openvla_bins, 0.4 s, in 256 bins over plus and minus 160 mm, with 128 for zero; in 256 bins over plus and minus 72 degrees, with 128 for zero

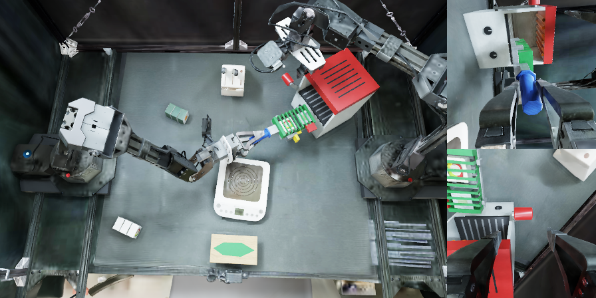R 184 -220 863, -3 32 95, -52 -81 26, 56. L 104 -37 908, 87 -47 16, 2 -29 -96, 20. Camera 990, 0 -30 -95

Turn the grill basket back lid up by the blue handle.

110 128 133 136 141 160 198 150 105 137 132 133 119 0
